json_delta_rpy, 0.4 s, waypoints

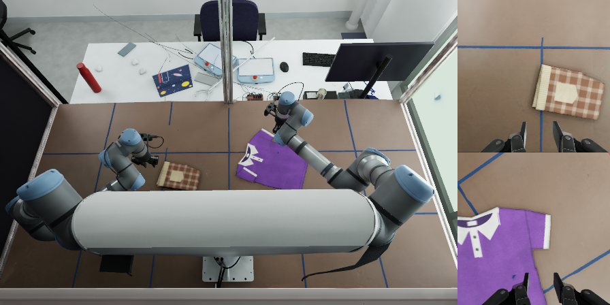R 678 -306 130, 0 1 -100, 82 -57 0, 43. L 424 416 218, 0 0 -100, -1 -100 0, 44. Camera -163 -26 1544, 44 1 -90, -1 -100 -2

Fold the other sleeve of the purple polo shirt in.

{"right": {"position": {"x": 58.4, "y": 42.6, "z": -79.0}, "rotation": {"roll": -0.4, "pitch": 0.2, "yaw": -1.9}}, "left": {"position": {"x": -0.1, "y": -0.1, "z": -0.1}, "rotation": {"roll": 0.1, "pitch": 0.0, "yaw": 0.0}}}
